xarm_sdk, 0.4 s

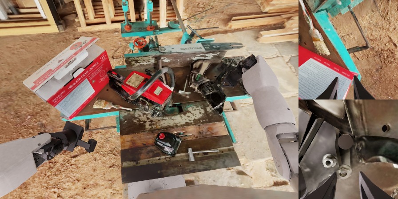R 613 -465 45, 16 15 -98, 70 -71 0, 32. L 390 328 154, 46 -9 -88, -76 48 -44, 21. Base. Head -8 61. Camera 168 54 788, 47 -6 -88, -13 -99 0
right.set_servo_cartesian([613.4, -464.6, 45.2, 179.8, -12.4, 44.7])
right.set_gripper_position(299)
left.set_servo_cartesian([390.4, 327.5, 153.8, -153.6, 9.0, -118.2])
left.set_gripper_position(196)
base.move(0.0, 0.0, 0.0)
head.move(-8.1, 61.3)

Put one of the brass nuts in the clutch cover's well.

right.set_servo_cartesian([616.6, -461.6, 45.3, 180.4, -12.5, 44.9])
right.set_gripper_position(305)
left.set_servo_cartesian([390.4, 327.7, 153.7, -153.7, 9.2, -118.1])
left.set_gripper_position(209)
head.move(-8.1, 61.4)
